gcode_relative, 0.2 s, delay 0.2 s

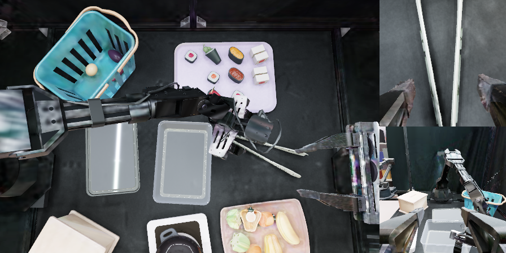R 2 -176 300, 0 100 0, 100 0 3, 55. L 83 -135 68, -26 -61 -75, -92 39 0, 49. Camera -4 -1 707, 18 1 -98, 1 -100 -1

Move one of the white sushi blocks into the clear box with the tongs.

T2 G91 G1 X-2.4 Y-5.1 Z-13.5 A0.0 B0.0 C0.0 S48.5
